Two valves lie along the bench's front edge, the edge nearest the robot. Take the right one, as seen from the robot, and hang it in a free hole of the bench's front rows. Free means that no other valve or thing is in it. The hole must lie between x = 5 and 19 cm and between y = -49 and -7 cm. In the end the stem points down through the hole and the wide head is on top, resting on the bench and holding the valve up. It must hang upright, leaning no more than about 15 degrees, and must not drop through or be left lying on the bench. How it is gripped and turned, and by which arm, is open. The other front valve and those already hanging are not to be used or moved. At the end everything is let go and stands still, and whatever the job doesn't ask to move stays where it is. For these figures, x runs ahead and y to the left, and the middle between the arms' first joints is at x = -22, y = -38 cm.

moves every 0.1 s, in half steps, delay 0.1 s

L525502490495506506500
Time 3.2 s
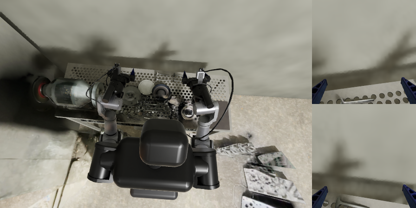C572 R564723378488527595599502512104e575744263 L457725383519529594598501480104e438745270

L549504482491514515500
L564502477489518519500e462480529
L566506473487518519500e459476533
L556504475491516519500
L556506473491516517500
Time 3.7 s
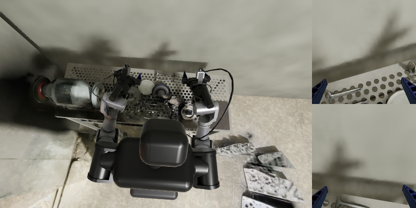C572 R564723378488527595599502512104e575744263 L471728377526542587594512467104e433742276

L558510467487518519500
L550506472491516517500e487476535
L548506470491518517490e485474535
L553516462486520521490
L544508470491516517494
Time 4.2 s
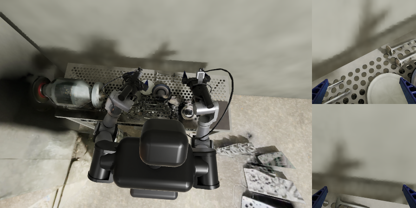C572 R564723378488527595599502512104e575744263 L483732369530554578585521453097e432737283

L542510469491516517490
L547520458486520521491e499468540
L538512469489516515495e491468535
L530514470491514517489
L538522455486518523489
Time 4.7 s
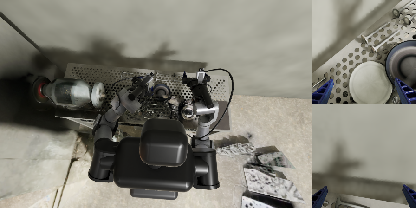C572 R564723378488527595599502512104e575744263 L493735360531567567573528438084e433731292

L531514467491516517494e499466534
L527512466491516515488e489458535
L528522454486520523488
L524514468491514517493
L516512471491514517488e493446535
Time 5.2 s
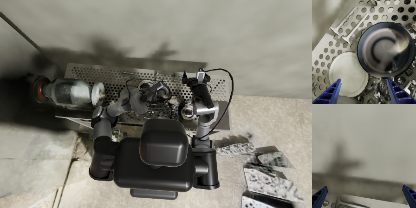C572 R564723378488527595599502512104e575744263 L502740349529579554557531424065e435721301

L524522450484520523489e500428544
L524520448486522527484
L522522446486524527489
L518522444484524525487
L514520445484522525492e532444525
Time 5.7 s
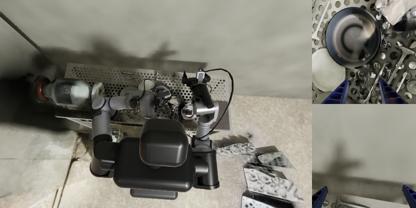C572 R564723378488527595599502512104e575744263 L508746335520591537534529411042e438707310

L510518447484522527491e536446523
L508516449486524527495
L506516449484524525500
L502516452484522525500
L500508476491512515500e523462508
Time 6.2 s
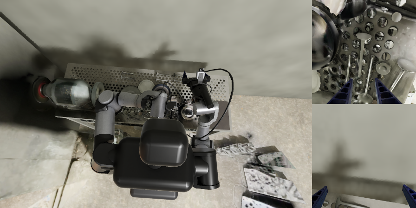C572 R564723378488527595599502512104e575744263 L510751320503598519508519402033e449697314

L498506478493512515500e521464506
L494506474491516519500
L500508472489516515500
L496506478491510513500e522468502
L497504482493510513500e520458502
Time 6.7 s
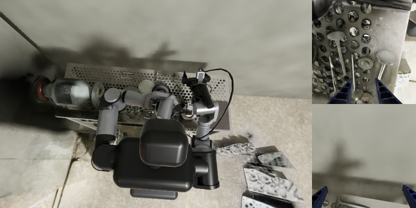C572 R564723378488527595599502512104e575744263 L509753312492599510493509401033e456691315

L497500490497510510500
L497502488495508510500
L497504488495508510500
L497502492496504506500e512460499
L497500492496504506500e510450499
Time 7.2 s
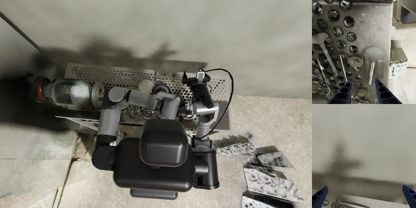C572 R564723378488527595599502512104e575744263 L509754308483598505485503401033e461686315

L496498498499506508500
L500502494498506504500
Le504488500
Le502488500
hold
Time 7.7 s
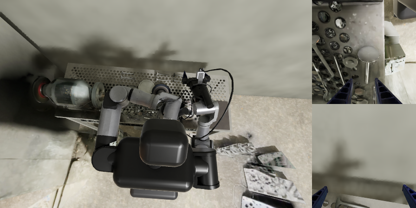C572 R564723378488527595599502512104e575744263 L508754307480598504481500402033e463680315

hold
hold
L492520499
L488538495500502500500
L487532493
L492526495e500480500
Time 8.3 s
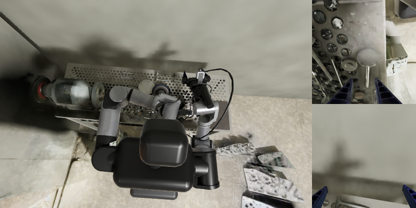C572 R564723378488527595599502512104e575744263 L507759307480598505480501402033e462681315

L492526497500502500500e502474500
L490522503
L494518500
L496516498
L498516496
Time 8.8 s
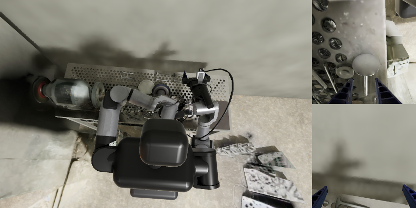C572 R564723378488527595599502512104e575744263 L505764306480598505479501402033e462679315

L498516496e506494500
L498516498e506492500
L498512500
L500506500500500500468
L502502500500500500468
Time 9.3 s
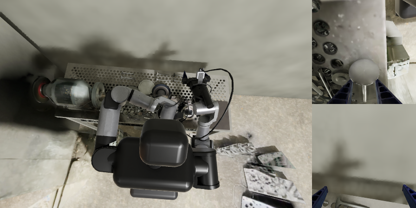C572 R564723378488527595599502512104e575744263 L505767306480598505479500402025e462679315

L500502500500500500482
L500502500500500500495
L500502500500500500495
L500502500500500500495
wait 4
L502474502500498494495
L504446504499496490495
L513440507502494476495
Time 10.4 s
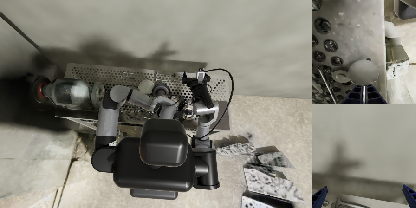C572 R564723378488527595599502512104e575744263 L505764306482598504480500402005e459678315

L515450507503492466495
L512462505501490464495
L512472503501490464495
L512476503501490466495
L512478503501490466495
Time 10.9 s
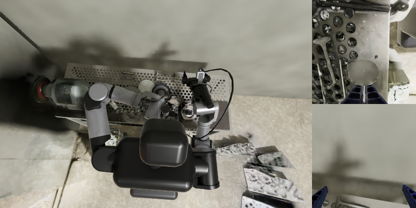C572 R564723378488527595599502512104e575744263 L508754308512599506490507401006e440673315

L512482503501490464495
L510484503501490464495e420530476
L510486503499490464495e424534472
L512488501499490464495
L510488503501488466495
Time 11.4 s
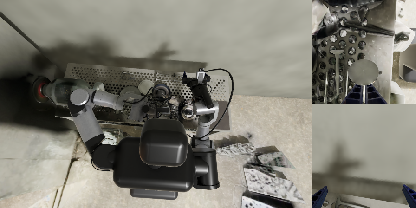C572 R564723378488527595599502512104e575744263 L512750310543590510502510401006e420678309

L510490501501490466495
L510492503499490464495
L508492503499490464495
L506494504499488466495
L508496501499488466495
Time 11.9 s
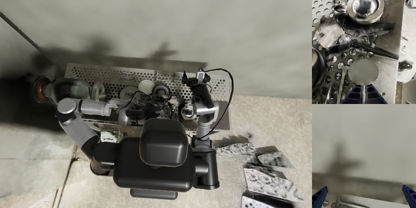C572 R564723378488527595599502512104e575744263 L515747312569571517515509401006e404686298

L508498501499490464495
L508500503499490464495
L506506505499488466495
L507508507499488466495
L504512504498492476495
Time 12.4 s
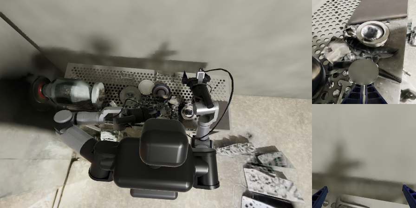C572 R564723378488527595599502512104e575744263 L518747313588541525526503404006e395699284

L500516504497494486495
L500508506499496492495e500528478
L498504504
L500498504
L500498504
